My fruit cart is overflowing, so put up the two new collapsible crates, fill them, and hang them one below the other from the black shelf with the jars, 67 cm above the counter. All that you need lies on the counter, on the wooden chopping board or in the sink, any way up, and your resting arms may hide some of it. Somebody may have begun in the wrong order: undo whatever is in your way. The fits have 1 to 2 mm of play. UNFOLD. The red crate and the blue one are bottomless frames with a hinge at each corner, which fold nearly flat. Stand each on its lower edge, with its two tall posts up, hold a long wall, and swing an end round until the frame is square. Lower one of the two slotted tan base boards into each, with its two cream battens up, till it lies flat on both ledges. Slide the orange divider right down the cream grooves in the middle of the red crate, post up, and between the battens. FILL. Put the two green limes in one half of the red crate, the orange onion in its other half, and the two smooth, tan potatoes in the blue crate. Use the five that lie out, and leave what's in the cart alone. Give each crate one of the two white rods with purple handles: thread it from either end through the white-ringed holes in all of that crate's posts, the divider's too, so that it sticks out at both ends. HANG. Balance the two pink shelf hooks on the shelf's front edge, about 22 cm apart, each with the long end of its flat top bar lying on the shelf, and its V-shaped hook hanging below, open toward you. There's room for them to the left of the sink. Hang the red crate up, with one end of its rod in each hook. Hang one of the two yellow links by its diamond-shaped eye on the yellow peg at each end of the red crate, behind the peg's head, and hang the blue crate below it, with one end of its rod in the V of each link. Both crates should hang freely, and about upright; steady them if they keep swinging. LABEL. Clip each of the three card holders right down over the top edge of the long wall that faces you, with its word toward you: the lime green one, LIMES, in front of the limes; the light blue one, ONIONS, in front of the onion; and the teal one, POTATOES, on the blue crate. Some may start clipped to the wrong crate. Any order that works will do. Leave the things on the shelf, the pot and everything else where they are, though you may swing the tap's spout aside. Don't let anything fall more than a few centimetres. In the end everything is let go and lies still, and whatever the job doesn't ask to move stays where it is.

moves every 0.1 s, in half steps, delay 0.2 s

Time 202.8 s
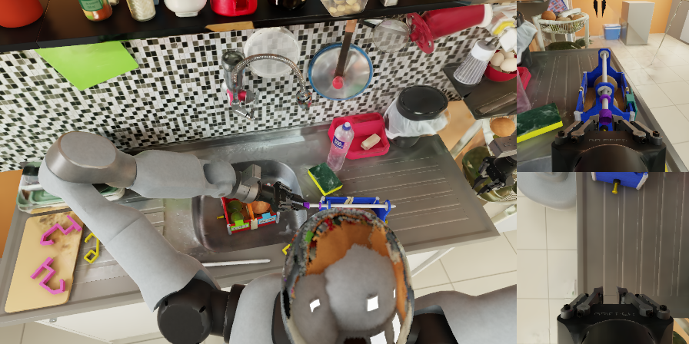C557 R658710368500600501483499599020e646614282 L539726365587550499499500400020e412627336

L512502501
L504500500
hold
hold
L500500502500500500517
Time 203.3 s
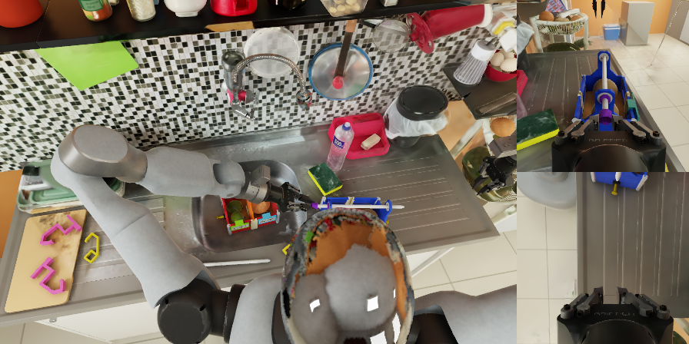C557 R658710368500600501483499599020e646614282 L544726365587550499499500400020e416626339

L500500502500500500517
L500500500500500500514
hold
hold
hold
